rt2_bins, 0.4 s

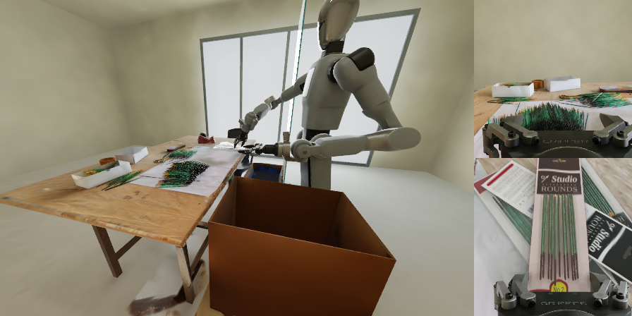R 507 -298 17, 34 -37 -87, -73 -68 0, 80. L 470 216 151, 97 -25 -7, -25 -97 -1, 102. Camera 455 953 362, 4 -94 -34, -100 -5 0

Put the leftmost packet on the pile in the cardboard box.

0 130 131 157 126 126 134 82 146 106 130 180 129 108 0
